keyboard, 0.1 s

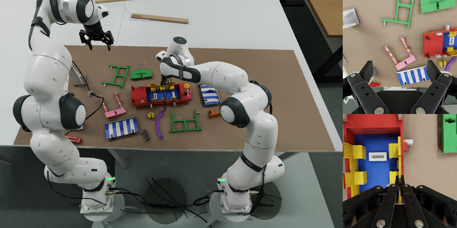R -37 1049 758, -26 96 -4, -10 1 99, 5. L -343 777 764, -1 100 -5, 100 1 -2, 88. Camera 1126, 2 89 46, 100 -2 0

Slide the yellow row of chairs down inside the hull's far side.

R> f1 x5
